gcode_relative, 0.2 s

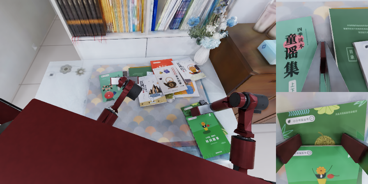R 500 -209 22, 22 14 -96, 53 -85 0, 81. L 581 275 22, 60 24 -76, 38 -92 0, 0. Base. Head 19 57. Camera 91 18 725, 51 18 -84, 33 -94 0

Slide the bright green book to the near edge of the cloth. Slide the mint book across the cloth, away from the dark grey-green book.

T1 G91 G1 X-24.2 Y-21.7 Z-0.2 A0.0 B-0.1 C-2.6 S79.8
T2 G91 G1 X-12.6 Y12.8 Z1.8 A-0.1 B-0.1 C-0.2 S0.0
